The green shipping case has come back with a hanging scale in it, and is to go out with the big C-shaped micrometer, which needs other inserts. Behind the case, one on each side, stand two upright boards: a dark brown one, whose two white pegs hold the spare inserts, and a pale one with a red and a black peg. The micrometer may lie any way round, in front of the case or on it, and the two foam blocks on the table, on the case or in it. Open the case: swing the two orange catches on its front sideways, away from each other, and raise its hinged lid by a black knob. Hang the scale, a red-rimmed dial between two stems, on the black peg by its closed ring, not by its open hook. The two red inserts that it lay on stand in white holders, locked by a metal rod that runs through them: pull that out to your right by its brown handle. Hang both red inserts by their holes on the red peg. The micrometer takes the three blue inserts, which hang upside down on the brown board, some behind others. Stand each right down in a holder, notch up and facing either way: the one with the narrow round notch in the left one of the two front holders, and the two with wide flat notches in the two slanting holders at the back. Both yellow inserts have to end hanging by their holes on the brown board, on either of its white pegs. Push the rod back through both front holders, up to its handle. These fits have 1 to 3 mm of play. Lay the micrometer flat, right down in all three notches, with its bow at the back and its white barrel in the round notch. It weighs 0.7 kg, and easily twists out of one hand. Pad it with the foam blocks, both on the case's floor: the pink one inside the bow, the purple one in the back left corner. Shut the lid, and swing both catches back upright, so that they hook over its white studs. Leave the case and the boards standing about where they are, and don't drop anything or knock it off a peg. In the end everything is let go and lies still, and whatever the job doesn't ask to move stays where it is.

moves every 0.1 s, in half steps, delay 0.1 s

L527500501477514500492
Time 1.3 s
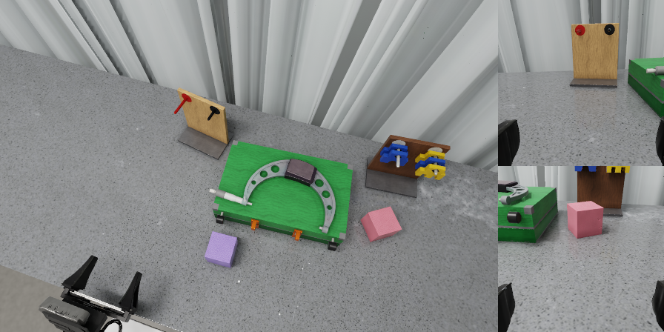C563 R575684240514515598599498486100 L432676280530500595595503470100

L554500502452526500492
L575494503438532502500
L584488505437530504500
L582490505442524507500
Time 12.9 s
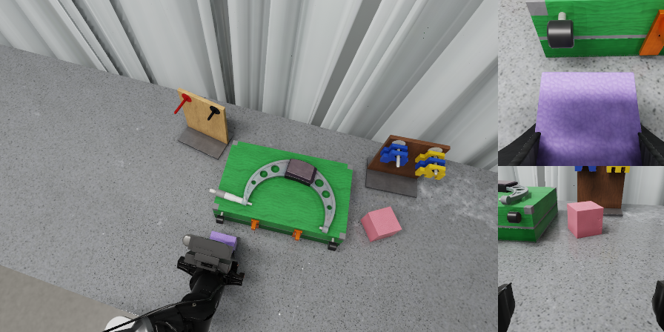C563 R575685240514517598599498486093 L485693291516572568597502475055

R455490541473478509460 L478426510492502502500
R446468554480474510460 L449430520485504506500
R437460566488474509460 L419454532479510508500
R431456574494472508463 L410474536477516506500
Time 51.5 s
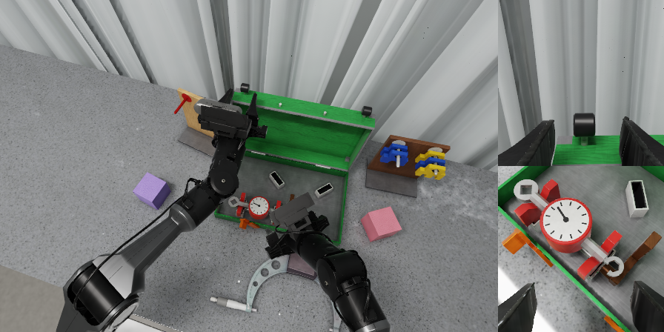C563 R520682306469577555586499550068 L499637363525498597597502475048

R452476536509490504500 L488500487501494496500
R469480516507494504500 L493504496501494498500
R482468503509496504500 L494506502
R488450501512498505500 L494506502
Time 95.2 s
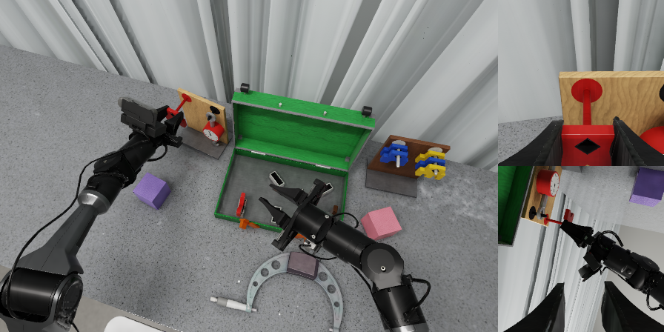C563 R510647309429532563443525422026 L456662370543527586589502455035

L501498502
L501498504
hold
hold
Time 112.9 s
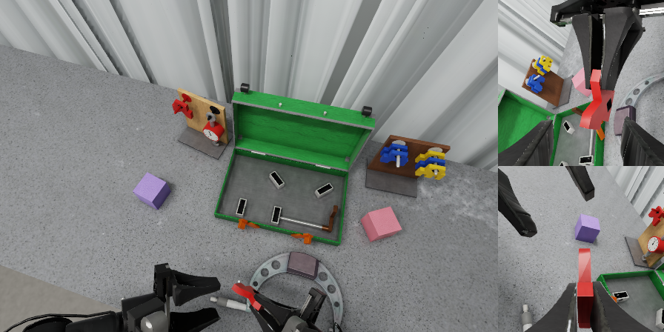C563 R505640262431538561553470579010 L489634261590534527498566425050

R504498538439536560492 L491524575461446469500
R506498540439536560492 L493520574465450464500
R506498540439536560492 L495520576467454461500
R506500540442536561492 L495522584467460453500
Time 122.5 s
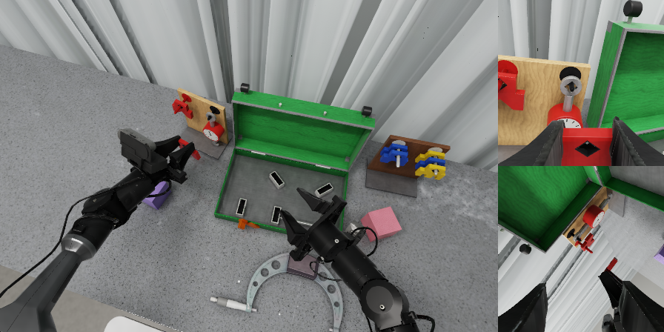C563 R524652307452534581452567444051 L464657346557522579582486445035

R593522529538504411500 L421514591507478527490
R595522529536504410500 L447504580505480519490
R595520531533504406500 L472494559505484511490
R596518528531504405500 L487488543504488507490
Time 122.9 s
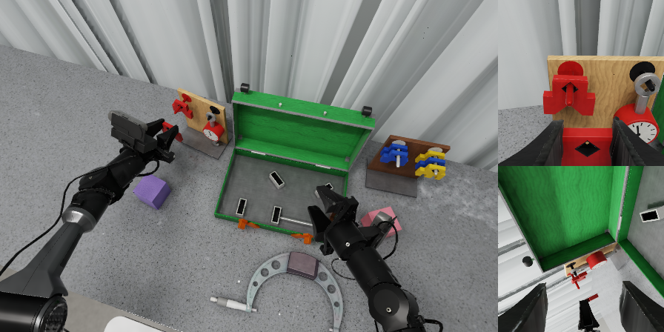C563 R538655310468535588489591459051 L454662361548526584587498450035

R596516528526504404500 L488484526503490505490
R596516528524504403500 L487482514503490503490
R599516530519504402500 L485482506502490501490
R599520531516504398500 L485482504502488501490
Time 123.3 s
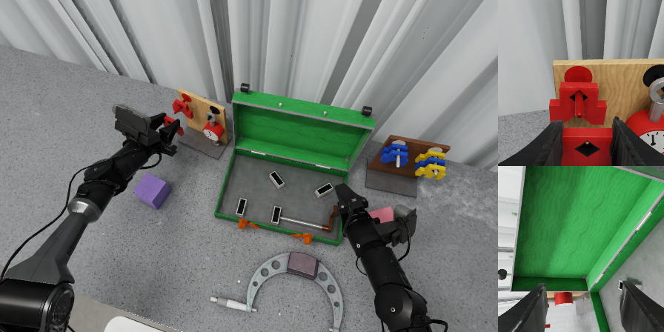C563 R552658313484535592535590472051 L454663365548527584587500450035

R596520533513506399500 L484480502502488501490
R593518531511506400500 L484480502502488501490
R588514528506508407500 L484480502502490501490
R588512526504510412500 L490480501502494501490
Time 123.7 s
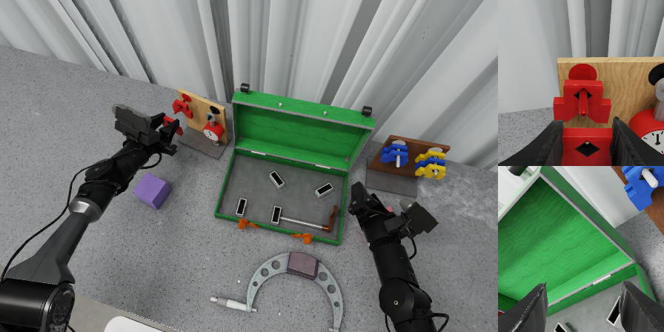C563 R566661317500533594575562478051 L453663365545528585588501453035

R594514527501510411500 L496482499
R599514530500508405500 L499488498
R588508537499506418500 L499496498
R571502543500502430500
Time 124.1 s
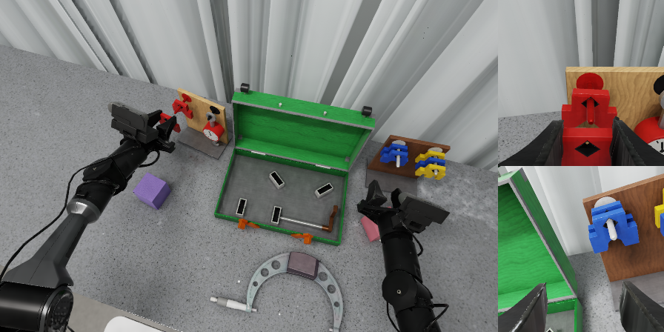C563 R579664320516531594594525476051 L452660365543527586589501455035

R547490545504502453500
R532482543506502469500
R521476532507502480500
R517476518509502485500
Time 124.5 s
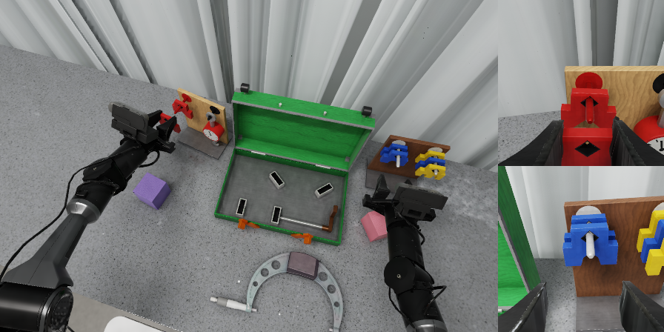C563 R586667326520530593597505477051 L453660365543527586589502455035

R515480510508504490500
R512482507508504490500
R510482508508502490500
R510482508508502490500
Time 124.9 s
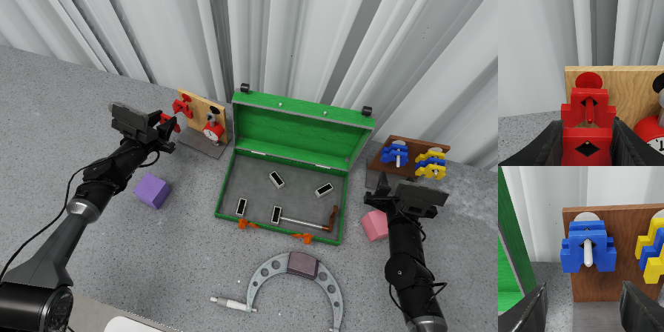C563 R586666327521530593597503477051 L453660365543527586589502455035

R510482506508502492500
R507486504507502494500
R505490503
R502496501
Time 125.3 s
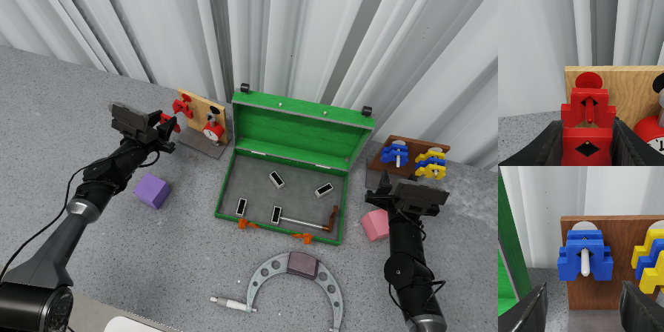C563 R587664328523526594597500477051 L453660365543527586589502455035

hold
hold
hold
hold
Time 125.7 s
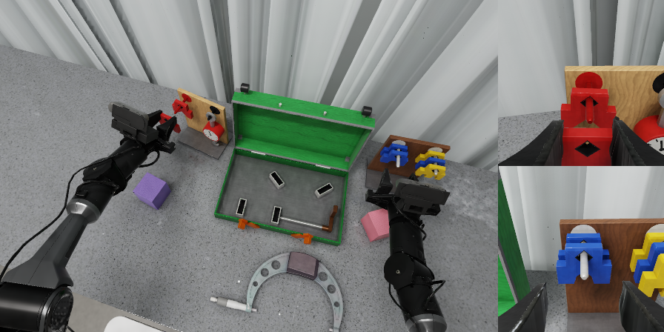C563 R588664328523526594597500476051 L453660365543527586589502455035

R504498515 L506500507503502497490
R508498529 L511500511505502497490
R511496541 L514500515505502497490
R509500541 L516506514
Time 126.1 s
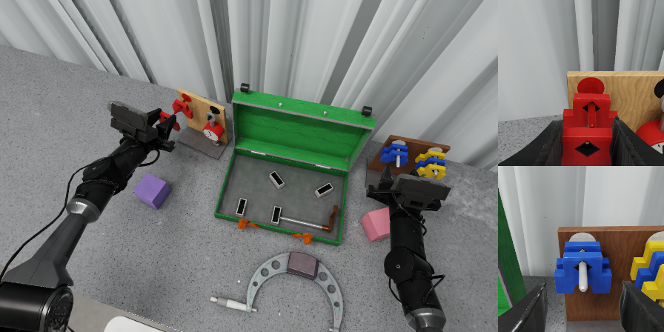C563 R589663331524524594597500476051 L452659366543525587589502455035

R506502540498500501500 L515512509
R503504536 L514512505
R501504529 L511510503
R500504523 L511510501
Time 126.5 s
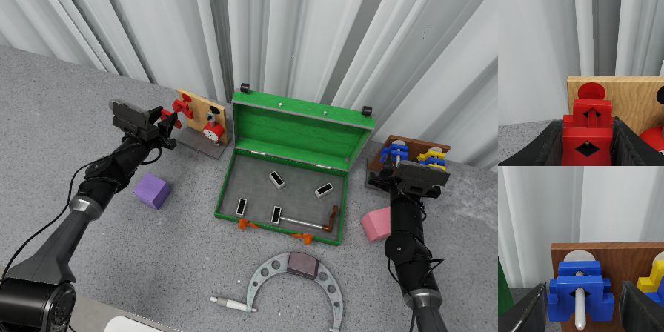C563 R591663338525524594597499475051 L453659367543524587590502456035

R498502515 L509510502
R496500509 L509510502
R493498504 L509508502
R492496500 L508504500
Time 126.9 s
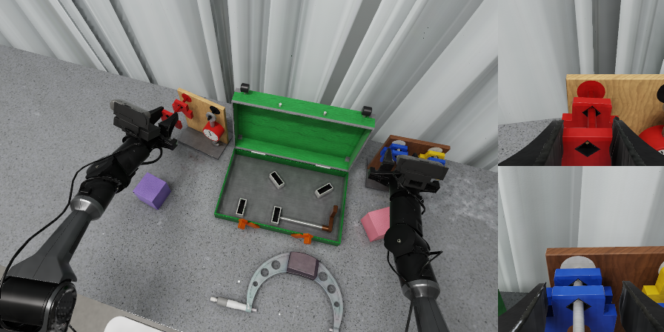C563 R592664341525524594597499474051 L453660367543524587589502455035

R491494498 L506500498
R491494496 L504498499
R491494496
R493494496
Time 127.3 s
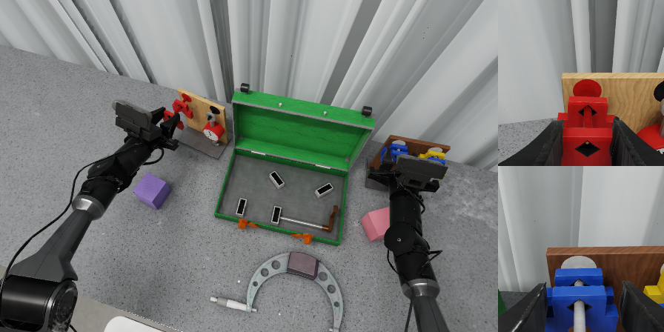C563 R592665342525525594597499475051 L454661367544524587589501454035

R495492497
R497490497
R499492498
R499494498
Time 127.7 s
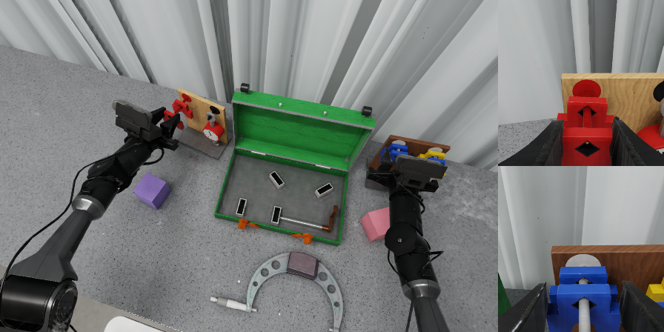C563 R591665341524525594597500476051 L454660367544524586589501454035

hold
hold
hold
hold
R500502500500500500469
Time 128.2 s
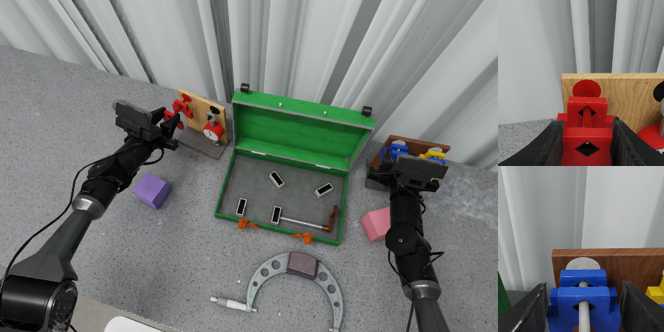C563 R591664341524525594597500476051 L454660367544524586589501454035

R500502500500500500469
R500502500500500500482 L501500502
R500502500500500500485
R502502499500500500485 L501502502
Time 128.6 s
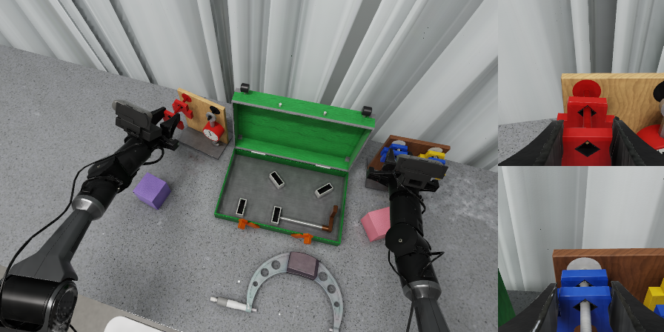C563 R591664341523525594597500476036 L454660367544524586589501454035

R500502500500500500485 L502502501
R496502486 L503502503
R493502473 L503502503
R492502463
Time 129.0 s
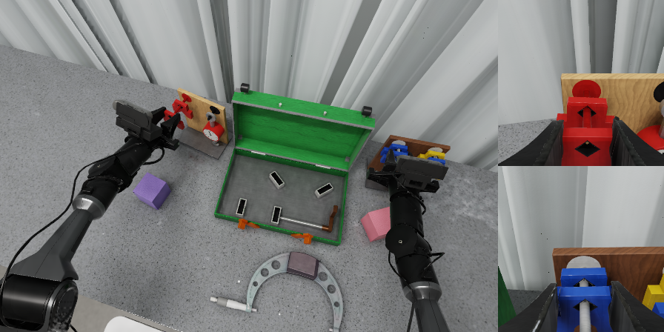C563 R591664340523525594597500476036 L455661368544524586589501454035

R491500459
R491500459 L503500503
R490500461 L503500503
R488500456
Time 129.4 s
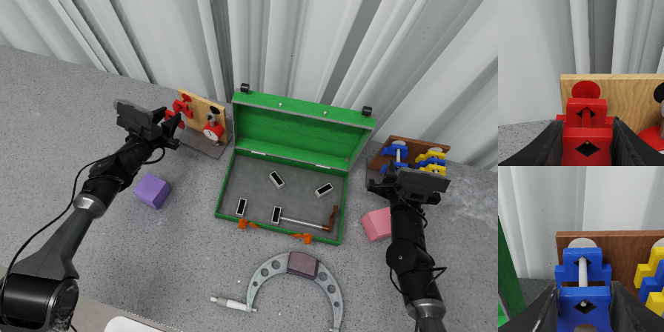C563 R589664333523526594597500476036 L455661368544524586589501454035

R486500448 L499500502
R486496454 L499500504
R486494464
R491498482
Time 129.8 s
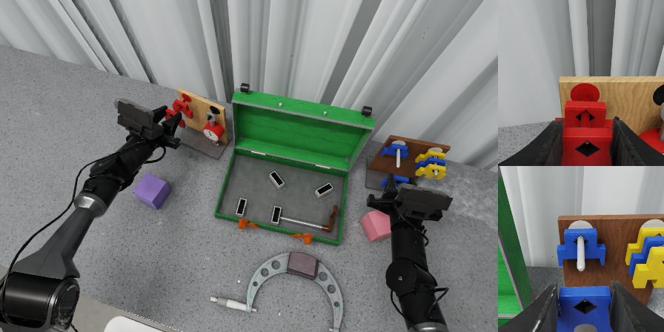C563 R587663324523526594597500476036 L455660368545523586589501454035

R495502495 L499502502
R497504503 L501502502
R497506505 L501502502
R497506505 L501502504
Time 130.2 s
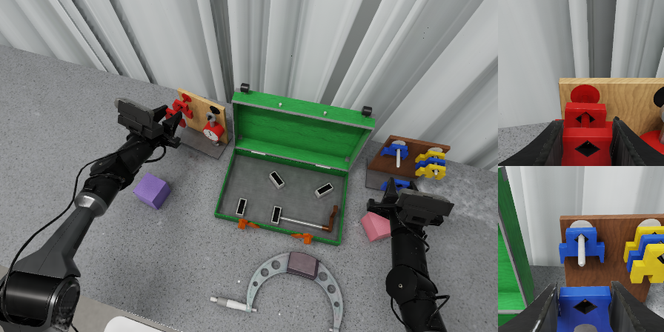C563 R587662322523526594597500476036 L455660369545523586589501454035

R497506505 L501502504
R499506504 L501502504
R499508504 L501502504
R501510504 L501502504
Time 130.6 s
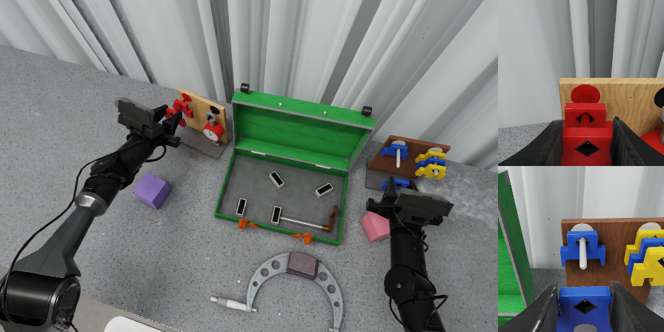C563 R586662322524524594597500476036 L455660369544524586589501454035

R501508502 L501502504
R501504502 L503502503
L503502503
L503502503
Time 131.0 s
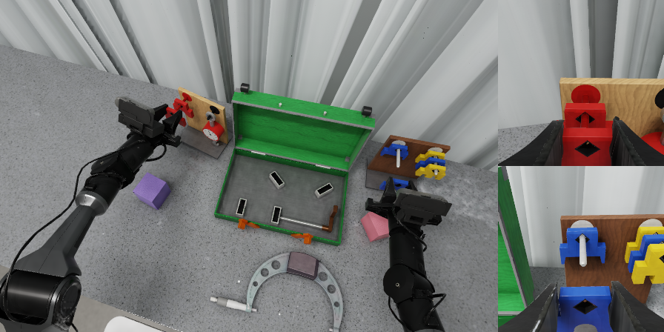C563 R587663323524525594597500476036 L456660370544524587589501454035

L503502503
L503502503
L503500503
hold
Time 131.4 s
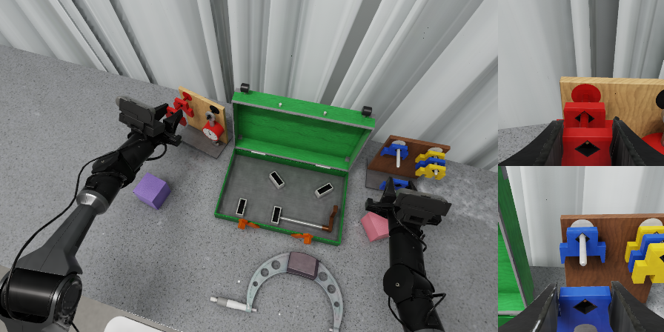C563 R587663323524525594597500476036 L456660370544524587589501455035

hold
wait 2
L498498492502502499490
L494496485502504499490
L486496479500506500490
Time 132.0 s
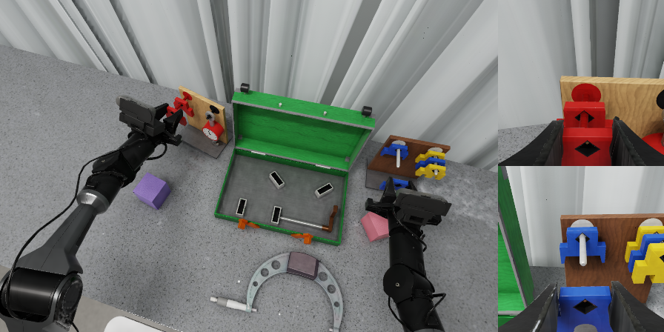C563 R587663323524525594597500476036 L456661370544524587589501455035

L479490475502508499490
L477482475504508499490
L478480479504508499490
L484484486
